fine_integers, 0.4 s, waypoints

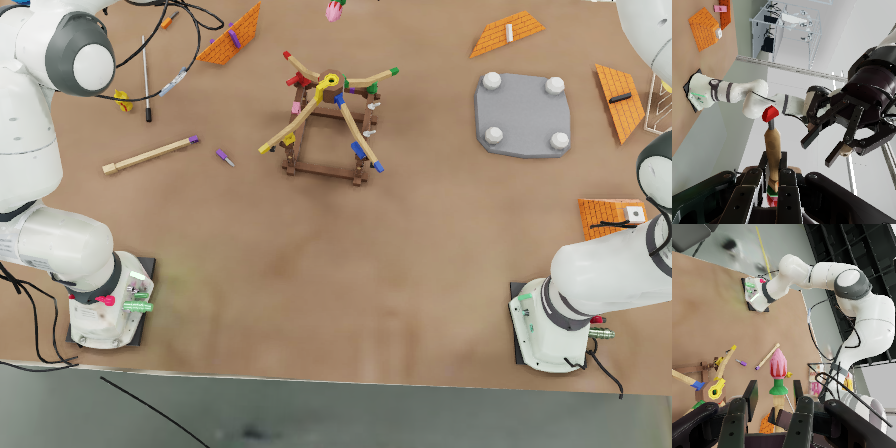R 419 -45 563, -26 79 -56, 23 61 75, 39. L 472 11 502, -64 -77 2, 16 -11 98, 13. Camera -262 -6 1205, 35 0 -94, 5 -100 2
41909,-4537,56288,-1365,-25046,-12396,3948,47197,1146,50152,15463,-3963,-7043,1278

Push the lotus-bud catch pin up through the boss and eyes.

41865,-4258,56521,-1762,-24959,-12212,3963,47831,1692,50259,15495,-3944,-7065,25
